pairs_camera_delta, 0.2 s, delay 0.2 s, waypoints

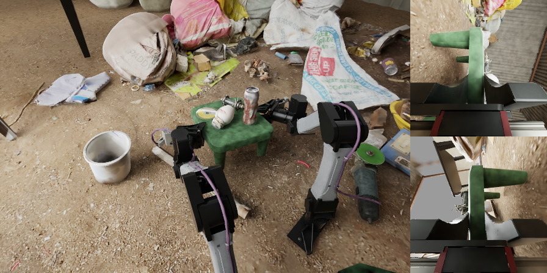R 200 -104 983, -83 -30 47, 5 80 60, 35. L -10 -35 914, 18 -62 77, -5 -78 -62, 35. Camera 804, -1 -69 -72

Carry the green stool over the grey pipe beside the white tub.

R: position x=-54 y=-24 z=-96 rotation rx=+8.3 ry=-7.3 rz=-2.5 grip=-35 | L: position x=-40 y=-6 z=-113 rotation rx=+7.5 ry=-4.6 rz=-1.3 grip=-35
